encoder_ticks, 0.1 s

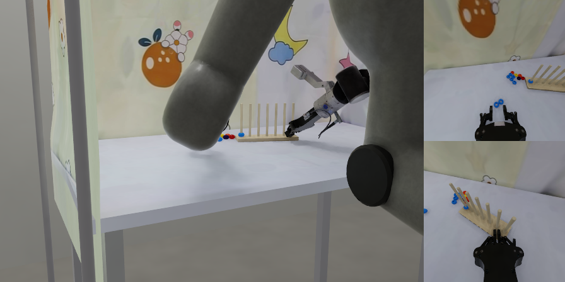R joints 5 15 -16 -94 18 41 -5, 531 -153 22, 78 19 -60, 24 -97 0, 3. L joints -12 25 33 -98 -45 37 29, 516 139 39, 78 -14 -61, -18 -98 0, 30. Camera -563 626 271, 88 -42 -20, -43 -90 0
2109,2216,1865,974,2251,2516,1989,3,1915,2332,2422,935,1540,2472,2375,30

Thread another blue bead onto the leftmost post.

2109,2214,1863,979,2252,2523,1989,3,1911,2332,2424,944,1542,2467,2370,32
